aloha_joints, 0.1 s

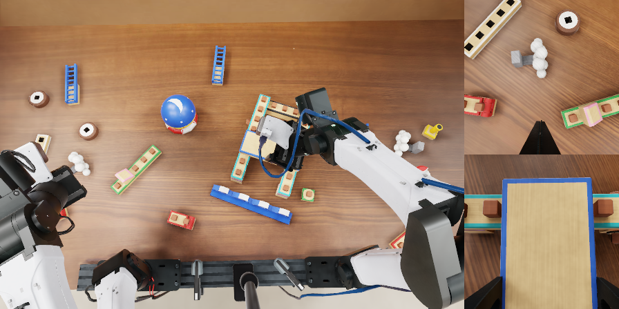R joints 18 92 52 -30 -24 -48, 297 -82 78, 17 47 -86, 94 -34 0, 63. L joints 32 49 46 -53 0 1, 195 377 189, 48 30 -83, 53 -85 0, 0. Camera 61 29 780, 30 -1 -95, -2 -100 0
[0.567, 0.854, 0.811, -0.921, -0.006, 0.016, 0.00, 0.319, 1.608, 0.916, -0.528, -0.416, -0.840, 0.68]

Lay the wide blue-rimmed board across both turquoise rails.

[0.567, 0.854, 0.811, -0.921, -0.006, 0.016, 0.00, 0.314, 1.614, 0.916, -0.525, -0.417, -0.842, 0.23]
